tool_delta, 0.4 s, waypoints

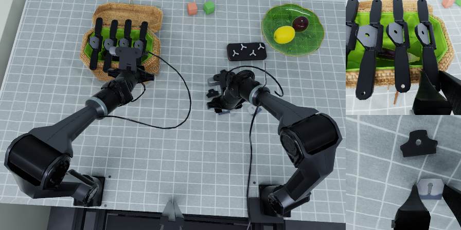R 189 865 299, -1 100 1, 98 1 21, 44. L -121 752 402, 9 72 69, 99 -1 -12, 24. Camera 878, 0 95 30, 100 0 0

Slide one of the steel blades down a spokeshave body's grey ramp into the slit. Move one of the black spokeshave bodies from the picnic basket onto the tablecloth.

R506486478500499501494 L519500478501501499476
